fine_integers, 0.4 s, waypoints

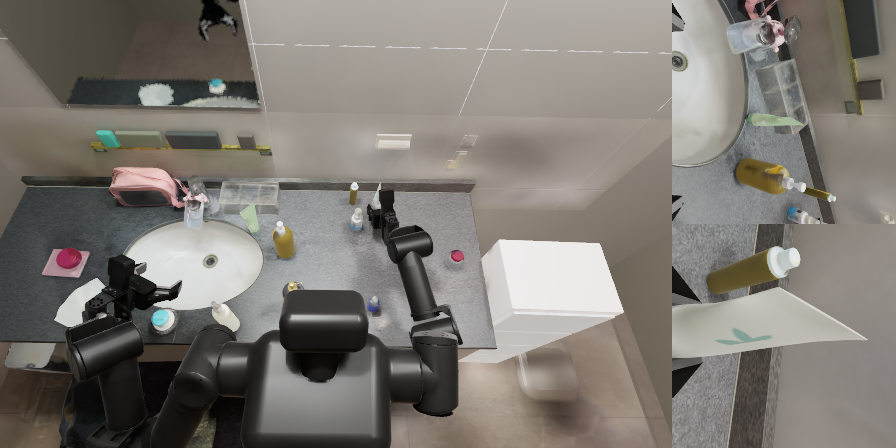R 622 -167 79, 81 17 -56, 21 -98 0, 35. L 255 426 298, 75 -31 -58, -39 -92 -1, 107. Camera -96 -19 1235, 48 0 -87, 3 -100 2
62242,-16731,7904,-26782,-2790,-14180,3499,25518,42636,29814,25896,-5271,13416,10660

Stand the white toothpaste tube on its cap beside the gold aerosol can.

65111,-16168,6055,-26789,-2838,-14220,2121,25518,42636,29814,25896,-5271,13416,10660
